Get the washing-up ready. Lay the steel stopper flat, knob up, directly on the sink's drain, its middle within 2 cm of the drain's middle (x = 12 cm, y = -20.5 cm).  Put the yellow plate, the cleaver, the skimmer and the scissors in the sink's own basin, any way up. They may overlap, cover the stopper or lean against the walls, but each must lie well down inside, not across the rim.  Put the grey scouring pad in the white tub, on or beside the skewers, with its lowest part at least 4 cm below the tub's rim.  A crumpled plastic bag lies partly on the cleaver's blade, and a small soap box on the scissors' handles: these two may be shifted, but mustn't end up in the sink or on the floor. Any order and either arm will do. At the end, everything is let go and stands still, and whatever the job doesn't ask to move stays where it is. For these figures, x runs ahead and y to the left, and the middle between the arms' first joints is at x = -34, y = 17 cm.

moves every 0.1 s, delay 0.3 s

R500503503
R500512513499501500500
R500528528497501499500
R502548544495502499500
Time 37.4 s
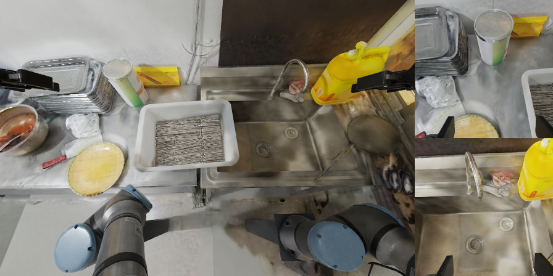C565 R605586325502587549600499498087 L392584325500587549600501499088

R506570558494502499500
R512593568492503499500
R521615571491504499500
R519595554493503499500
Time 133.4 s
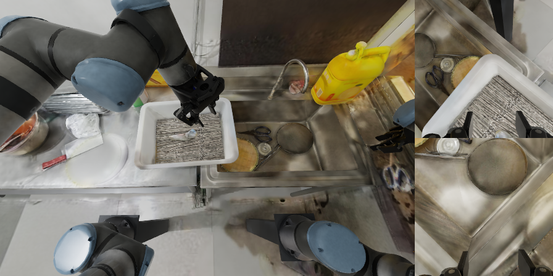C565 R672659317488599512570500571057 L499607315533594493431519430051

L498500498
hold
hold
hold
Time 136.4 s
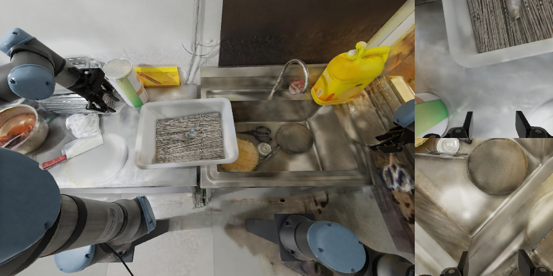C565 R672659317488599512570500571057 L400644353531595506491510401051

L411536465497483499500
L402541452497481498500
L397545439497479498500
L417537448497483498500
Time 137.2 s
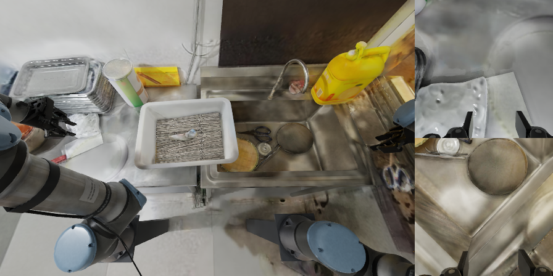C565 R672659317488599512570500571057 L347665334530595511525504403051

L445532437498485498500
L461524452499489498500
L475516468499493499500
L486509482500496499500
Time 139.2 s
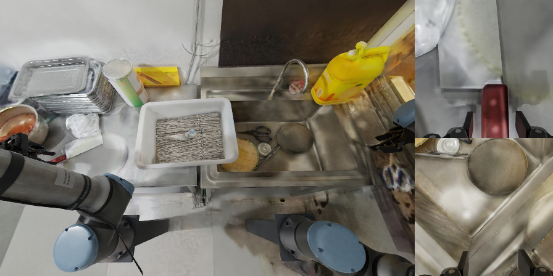C565 R672659317488599512570500571057 L323683308531594516545500411051

L504508501499501500460
L502504501499500500460
L501502501
L501501501500500500463
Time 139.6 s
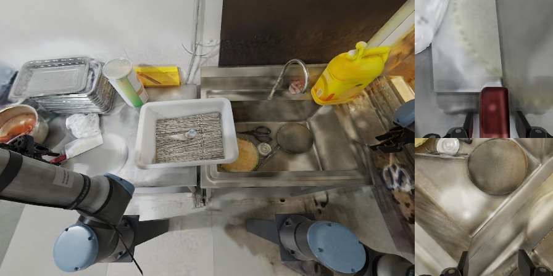C565 R672659317488599512570500571057 L324687308531594516545500411051

L501498500500500500468
L501497500500500500468
L501497500500500501468
L501497500
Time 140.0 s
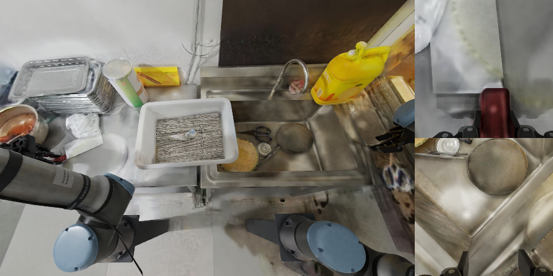C565 R672659317488599512570500571057 L324688308531594515545500411033

L501498500
L500498500
hold
L499495499
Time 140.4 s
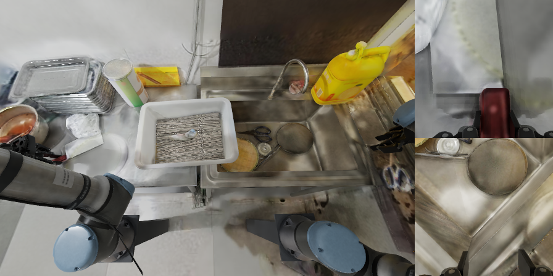C565 R672659317488599512570500571057 L325688308531594515545500411033

L499491498
L499491492
L499492487
L499494482
L500496478
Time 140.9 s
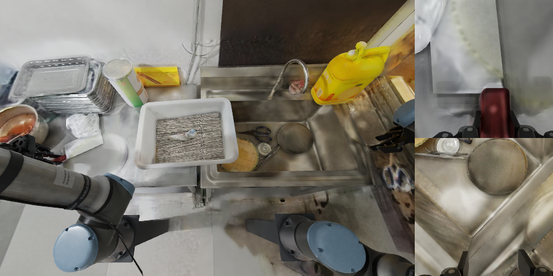C565 R672659317488599512570500571057 L325687308531594515545500411033

L500497482
L500497482
L500498483
L500498482
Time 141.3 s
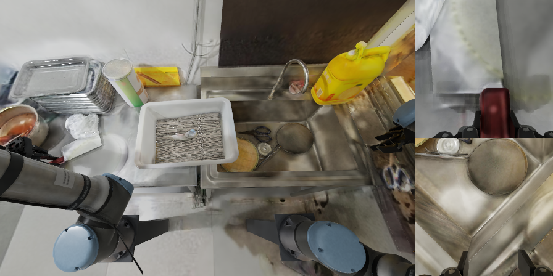C565 R672659317488599512570500571057 L324685304530594515545500411033

L500498482
L500498483
L500498485
L500494485
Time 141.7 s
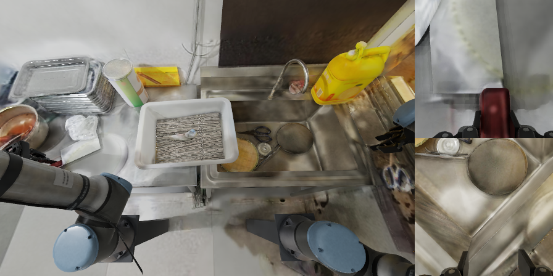C565 R672659317488599512570500571057 L324685300530594515545500411033

L500490484
L500487483
L500485483
L499484483
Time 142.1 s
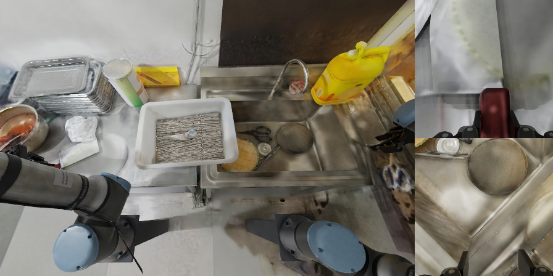C565 R672659317488599512570500571057 L324684296530594515545500411033

L500487487
L500491491
L500494495
L500497497
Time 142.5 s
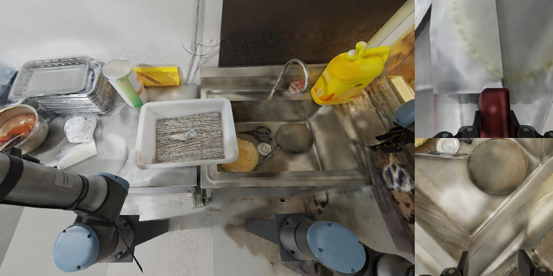C565 R672659317488599512570500571057 L324682293530594515545500411033

L500498499
hold
hold
hold
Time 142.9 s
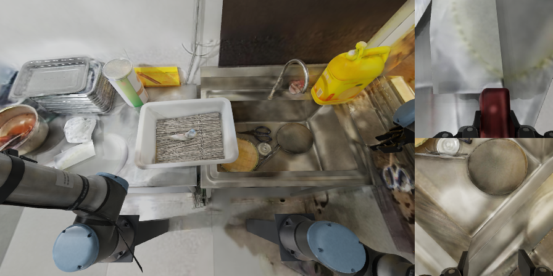C565 R672659317488599512570500571057 L324680291530594515545500411033

L503498503500503500490
L511493510499511499490
L525486521498523499490
L542476533498538498490
L560466542497552498490
L577456547496565496490
L591446547496575495490
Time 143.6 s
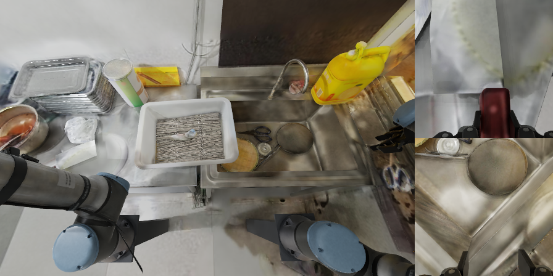C565 R672659317488599512570500571057 L327678292532594512537499407033

L602438543495582493490
L581450531496565494490
L585446524495567493490
L586442517495569492490
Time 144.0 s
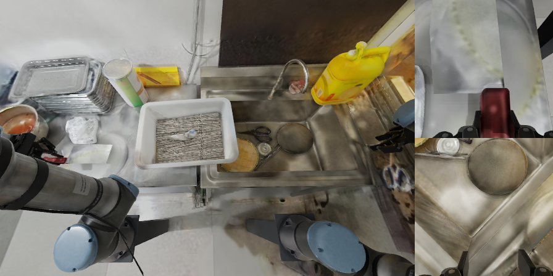C565 R672659317488599512570500571057 L341670302536593495496496400033

L591437511493573491490
L590434504493573490490
L583437498492568490490
L569445495493557491490
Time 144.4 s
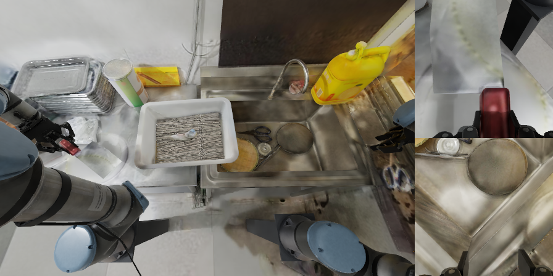C565 R672659317488599512570500571057 L365655310529590468434495425033

L551458494494543494490
L533473495496528496470
L519484497497516498475
L509492499499509499480
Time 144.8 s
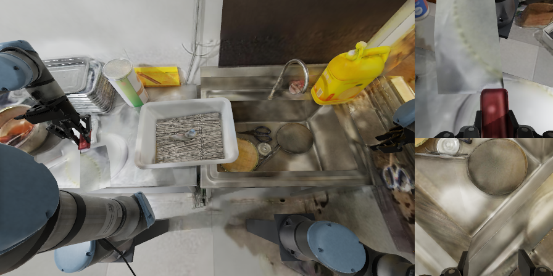C565 R672659317488599512570500571057 L385640310513586450404498472028

L504496500499504500486
L502498500500502500491
hold
hold
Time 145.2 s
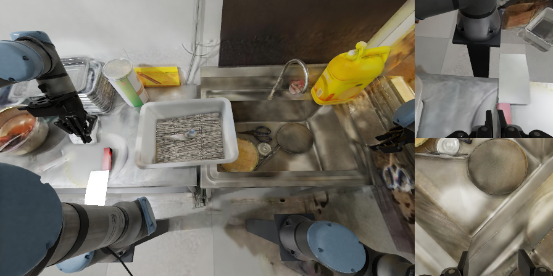C565 R672659317488599512570500571057 L391635309506584446401500490005

hold
hold
hold
L500503500500500500526
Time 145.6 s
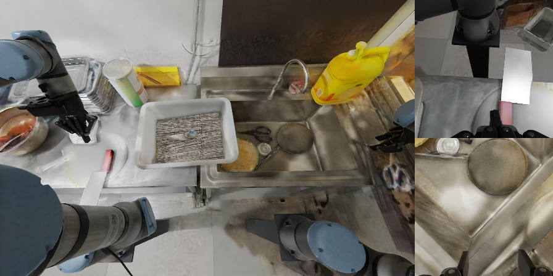C565 R672659317488599512570500571057 L391635309505584446400500491000

L499505500501500500526
L499507499502501500526
L499508499502501500526
L498508498502500500513
L498507498
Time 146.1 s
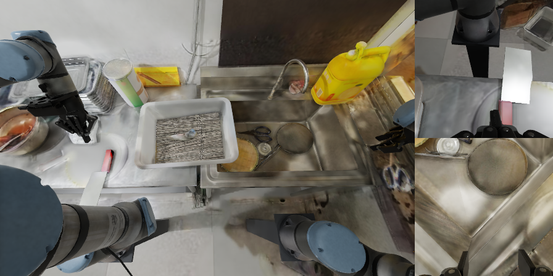C565 R672659317488599512570500571057 L392635309505584447400500491007

L498506498
L498506499501500500526
L498505499501500500526
L499505499501500500526
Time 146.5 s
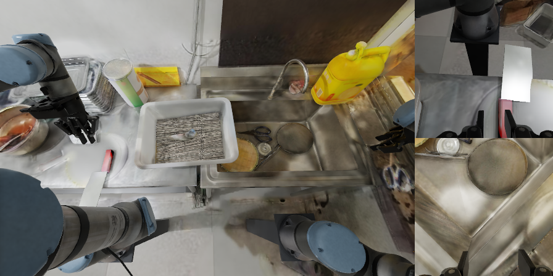C565 R672659317488599512570500571057 L391637309505585448400500492027

L499505499501500500526
L499505499501500500513
L499505499
L498505499
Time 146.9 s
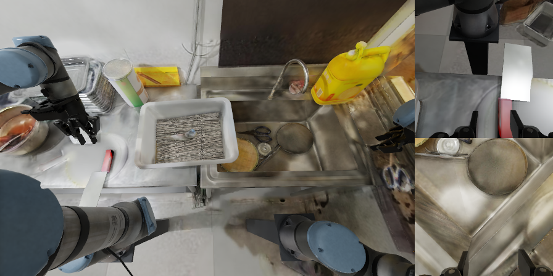C565 R672659317488599512570500571057 L391638309505586448400500492039

L498504499501500501500
L498504499
L498504499
L499505499501500500500
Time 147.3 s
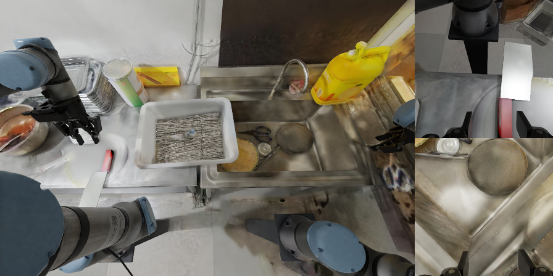C565 R672659317488599512570500571057 L391639308504586449400500492052

L499504499
L499504499
L499503499
L499502499
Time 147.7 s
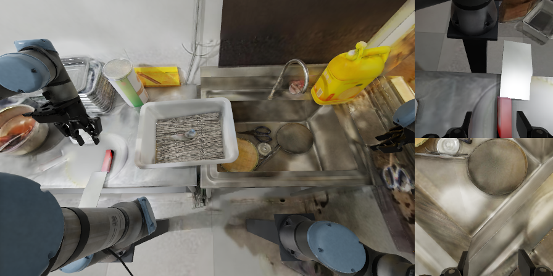C565 R672659317488599512570500571057 L391640308504586450400500492052

hold
hold
hold
L499504500501500500500
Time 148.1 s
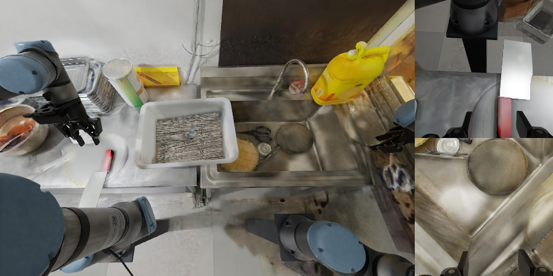C565 R672659317488599512570500571057 L390641308504587450400500493052

L497512500503500500500
L493525500506501500500
L490540499510501501500
L486554497513502501500
L484564495516502502500
L484570491518503502500
L484571488518504503500
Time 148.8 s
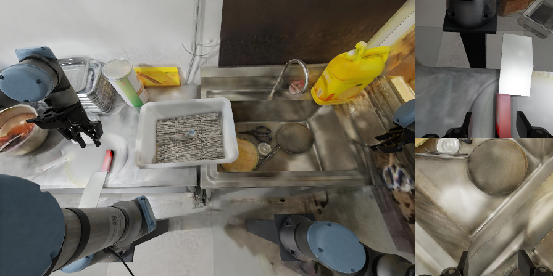C565 R672659317488599512570500571057 L389646308504589454400501493052

L486568485518504504500
L489562483517504505500
L492554482515504505500
L495543484513504505500
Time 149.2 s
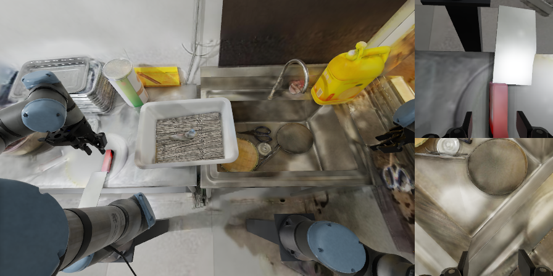C565 R672659317488599512570500571057 L385663306502594467400500495052

L497531487510503504500
L499520491506502503500
L499511495504501501500
L500506497
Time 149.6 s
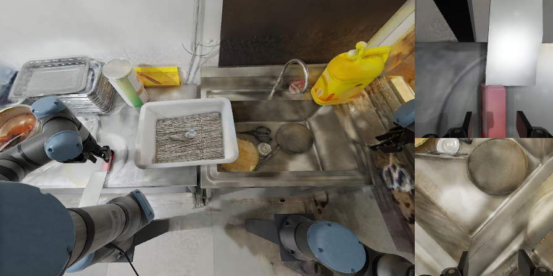C565 R672659317488599512570500571057 L382676302497598480400496498052

L500502499
hold
hold
hold
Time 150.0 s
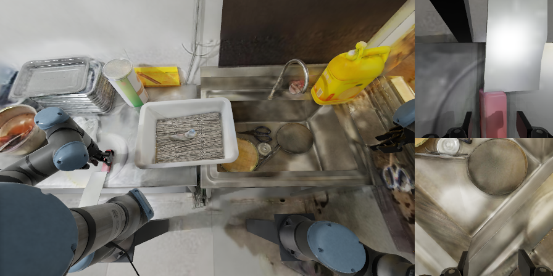C565 R672659317488599512570500571057 L382680300495599484400495499052

hold
L500506500
L500511499
L499516498
L499519497
L499516497
L500515498
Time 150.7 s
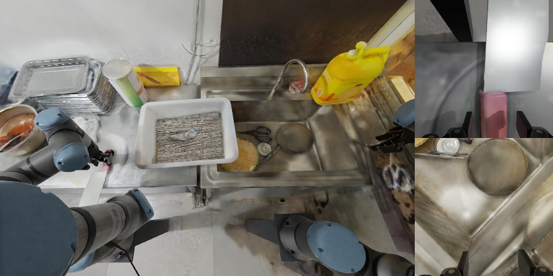C565 R672659317488599512570500571057 L382681300495599485400495499052

L500513498
L500512498
L500512498
L499509498499500500460
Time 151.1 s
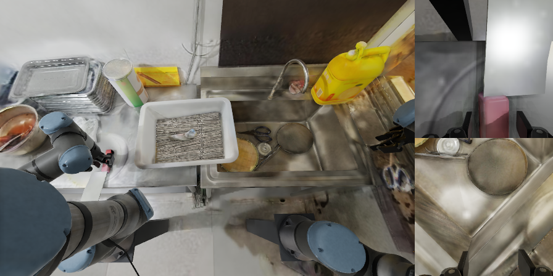C565 R672659317488599512570500571057 L382684300495599485400495499052

L500507499499500500460
L500504499499500500460
L500503499
L500502499500500501461
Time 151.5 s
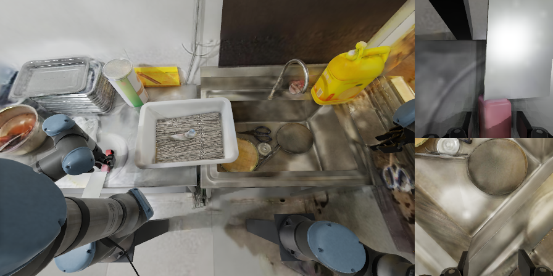C565 R672659317488599512570500571057 L382687299495599485400495499052

L500501499500500500465
L501501499500500500465
L501501499500500500465
hold
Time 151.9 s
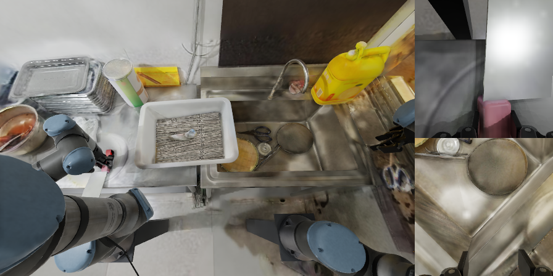C565 R672659317488599512570500571057 L382688299495599484400495499036

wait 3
L501495500
L501489501
L501483502
L499479504
L500480504
L500485503
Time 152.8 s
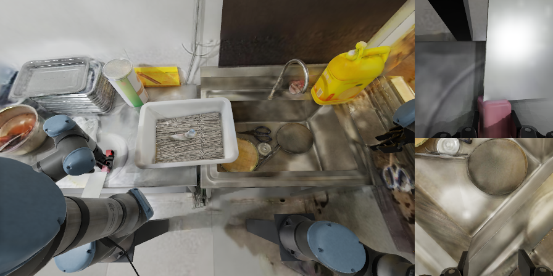C565 R672659317488599512570500571057 L382688299495599484400495499036

L500490502
L500494502
L500497501
hold
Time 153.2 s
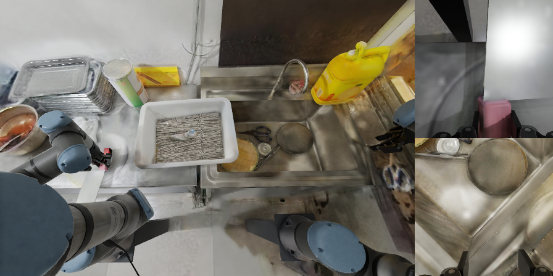C565 R672659317488599512570500571057 L382683300495599484400495499036

hold
hold
hold
L504493509500503500490
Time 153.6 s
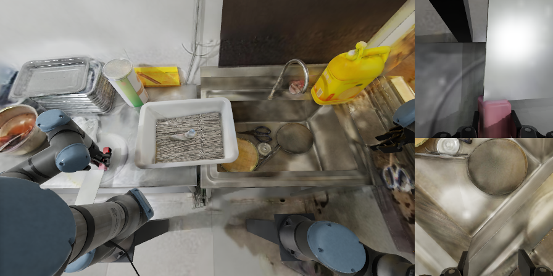C565 R672659317488599512570500571057 L382682300495599485400495499036

L518473530501509499490
L542444554502518499490
L573413572503526498490
L566423561503523498490
L587407557503526497490
L567431537502519498490
L576425530502520497490
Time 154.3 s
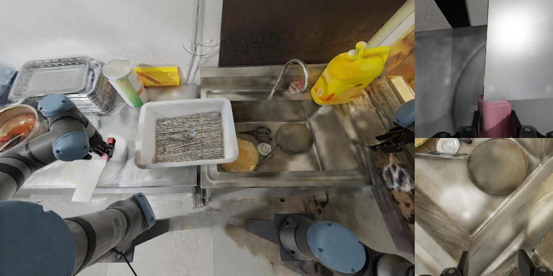C565 R672659317488599512570500571057 L390671311494599487401496511036

L568435520502517498490
L552451512502513498490
L534467507501508499490
L519482503501505499490
